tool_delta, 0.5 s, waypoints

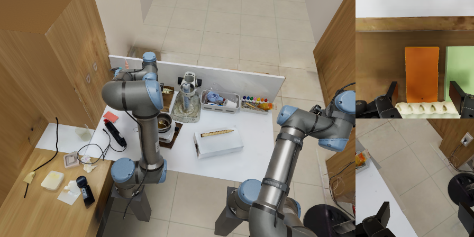R 642 850 567, 32 88 35, 73 0 -68, 88. L -157 1193 1022, 0 100 0, -98 0 18, 68. Camera 1265, 0 82 57, 100 0 0

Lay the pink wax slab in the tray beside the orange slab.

R500500500500500500501 L595625438497496441501
